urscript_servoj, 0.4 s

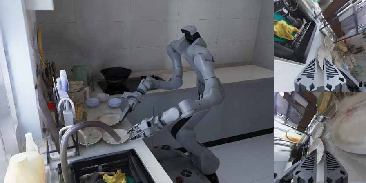R joints -56 21 -17 -108 52 -42 -39, 582 145 86, 71 46 -54, -15 -64 -75, 29. L joints 43 45 -19 -76 -87 75 -1, 586 367 83, 63 -52 -58, 15 -65 74, 28. Base. Camera 957 1592 837, -30 -89 -34, -95 32 0
servoj([-0.9700, 0.3596, -0.2980, -1.8844, 0.9147, -0.7349, -0.6763]) # right
rq_move(194) # right
servoj([0.7428, 0.7852, -0.3315, -1.3192, -1.5128, 1.3018, -0.0239]) # left
rq_move(195) # left
set_base([0.000, 0.000, 0.0000])

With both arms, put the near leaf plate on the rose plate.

servoj([-0.8732, 0.3077, -0.3126, -1.6786, 0.9171, -0.6121, -0.5943]) # right
rq_move(195) # right
servoj([0.6908, 0.8214, -0.1194, -1.2339, -1.5034, 1.1382, -0.1022]) # left
